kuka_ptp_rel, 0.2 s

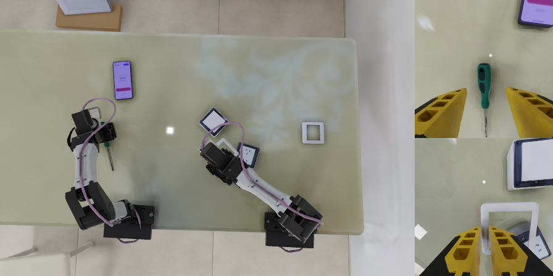R joints 54 98 66 -40 2 7, 219 -13 81, 20 23 -95, 73 -68 -1, 11. L joints 22 93 53 -33 2 5, 307 431 57, 29 9 -95, 29 -96 0, 63. Camera 133 14 1422, 12 1 -99, 5 -100 0

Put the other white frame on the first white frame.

R: PTP_REL {A1 -3.96, A2 -3.14, A3 -3.57, A4 0.71, A5 -0.06, A6 -0.73}
R: GRIP(0.0)
L: GRIP(62.5)
